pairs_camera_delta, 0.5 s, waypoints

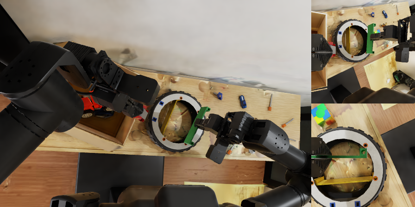R 178 88 912, -28 7 96, -84 -50 -21, 5. L -51 16 610, 27 31 91, -40 90 -18, 0. Camera 1019, 28 -7 -96

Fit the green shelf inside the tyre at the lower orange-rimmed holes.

R: position x=-42 y=-11 z=+18 rotation rx=+1.1 ry=-0.4 rz=-4.5 grip=-5 | L: position x=-1 y=+0 z=-1 rotation rx=+0.0 ry=+0.1 rz=-0.1
